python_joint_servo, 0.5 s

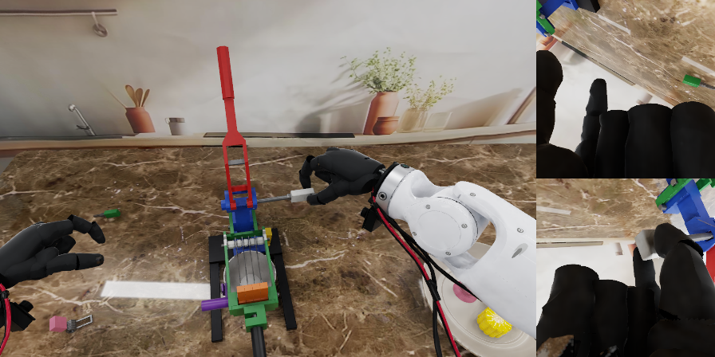R joints -56 -49 43 -85 -21 -11 5, 534 -81 192, -12 86 -49, -99 -15 -1, 11, tips 12 -137 195, 18 -151 183, -25 -133 94, -8 -135 88, 8 -125 80. L joints 106 -76 -112 -108 36 -10 -32, 426 274 166, 27 -90 -33, 90 36 -24, 33, tips -12 127 201, -1 166 192, -23 131 94, -13 128 84, 4 124 76. Camera 160 -10 625, 69 0 -73, 0 -100 0
right.servo_j([-0.984, -0.862, 0.745, -1.479, -0.366, -0.195, 0.094])
right.gripper.move(0.011)
right.move_thumb(0.012, -0.137, 0.195)
right.move_index(0.018, -0.151, 0.183)
right.move_middle(-0.025, -0.133, 0.094)
right.move_ring(-0.008, -0.135, 0.088)
right.move_little(0.008, -0.125, 0.080)
left.servo_j([1.856, -1.320, -1.948, -1.887, 0.622, -0.175, -0.552])
left.gripper.move(0.033)
left.move_thumb(-0.012, 0.127, 0.201)
left.move_index(-0.001, 0.166, 0.192)
left.move_middle(-0.023, 0.131, 0.094)
left.move_ring(-0.013, 0.128, 0.084)
left.move_little(0.004, 0.124, 0.076)

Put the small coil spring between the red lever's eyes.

right.gripper.move(0.000)
right.move_index(0.018, -0.152, 0.183)
left.servo_j([1.973, -1.310, -2.030, -1.802, 0.681, -0.370, -0.379])
left.gripper.move(0.036)
